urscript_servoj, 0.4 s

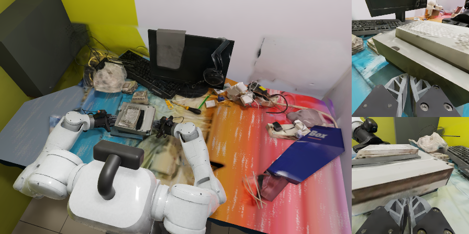R joints -66 -74 54 -73 11 8 45, 469 86 36, 27 89 -38, 96 -29 0, 0. L joints 96 -46 -91 -86 -20 10 -50, 449 275 38, 59 -62 -51, -73 -69 0, 0. Camera -131 -199 1089, 54 14 -83, 25 -97 0
servoj([-1.1548, -1.2939, 0.9399, -1.2675, 0.2004, 0.1330, 0.7895]) # right
rq_move(255) # right
servoj([1.6738, -0.7979, -1.5921, -1.5024, -0.3564, 0.1799, -0.8802]) # left
rq_move(255) # left

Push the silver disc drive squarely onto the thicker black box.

servoj([-1.1380, -1.2230, 0.9907, -1.2209, 0.2313, 0.0726, 0.8883]) # right
servoj([1.6865, -0.8826, -1.5338, -1.6368, -0.3077, 0.2767, -0.7664]) # left
